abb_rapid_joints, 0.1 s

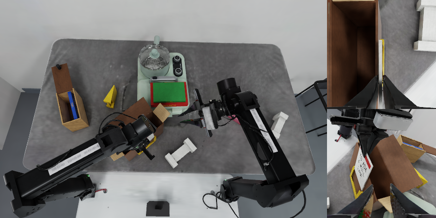R joints 14 83 81 -70 -65 -99, 243 -76 290, -13 88 -45, 86 33 39, 19. L joints -57 78 74 -66 -5 -9, 183 67 196, 26 -23 -94, -73 -69 -3, 3. Camera 4 11 941, 39 -3 -92, 2 -100 4
T_ROB_R: MoveAbsJ [14.2,83.3,81.4,-69.8,-65.1,-98.6], vmax, fine, tool0;
T_ROB_R: g_MoveTo 19.1;
T_ROB_L: MoveAbsJ [-57.2,78.3,74.4,-65.7,-5.3,-8.6], vmax, fine, tool0;
T_ROB_L: g_MoveTo 3.1;

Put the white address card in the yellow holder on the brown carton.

T_ROB_R: g_MoveTo 19.8;
T_ROB_L: MoveAbsJ [-56.8,78.4,74.6,-66.3,-5.0,-8.2], vmax, fine, tool0;
T_ROB_L: g_MoveTo 0.0;
